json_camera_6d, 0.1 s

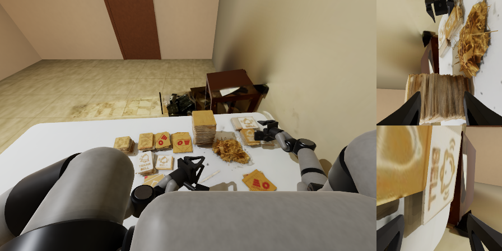R 415 7 777, -29 -31 90, -13 -92 -36, 59. L 51 142 509, 75 -31 58, 0 88 47, 39. Base. Camera 603, 0 -69 -72
{"right": {"position": [0.415, 0.007, 0.777], "rotation": [-0.947, 0.226, -0.227, -0.134, -0.922, -0.362], "gripper": 0.059}, "left": {"position": [0.051, 0.142, 0.509], "rotation": [0.656, 0.357, -0.665, 0.001, 0.881, 0.474], "gripper": 0.039}, "base": [0.000, 0.000, 0.000]}

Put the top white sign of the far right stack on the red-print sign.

{"right": {"position": [0.416, 0.003, 0.779], "rotation": [-0.948, 0.228, -0.223, -0.136, -0.921, -0.364], "gripper": 0.060}, "left": {"position": [0.051, 0.142, 0.509], "rotation": [0.655, 0.359, -0.665, 0.000, 0.880, 0.475], "gripper": 0.040}, "base": [0.000, 0.000, 0.000]}
